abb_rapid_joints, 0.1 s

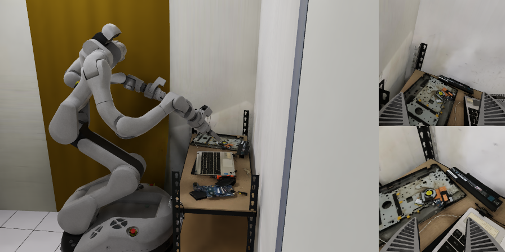R joints -28 -24 -33 -114 44 -69 -1, 537 86 110, 44 59 -68, 73 -68 -12, 77. L joints 122 -16 -13 -167 -22 31 -11, 348 263 236, 93 -1 -38, 12 -94 32, 118. Camera 603 -1764 845, -10 93 -34, 99 11 0
T_ROB_R: MoveAbsJ [-28.4,-24.4,-33.2,-114.2,43.8,-69.2,-0.8], vmax, fine, tool0;
T_ROB_R: g_MoveTo 76.5;
T_ROB_L: MoveAbsJ [122.0,-15.8,-12.8,-167.4,-21.6,31.1,-10.7], vmax, fine, tool0;
T_ROB_L: g_MoveTo 118.4;

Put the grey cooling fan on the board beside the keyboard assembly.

T_ROB_R: MoveAbsJ [-21.0,-22.4,-40.5,-106.7,42.7,-66.2,0.7], vmax, fine, tool0;
T_ROB_R: g_MoveTo 70.9;
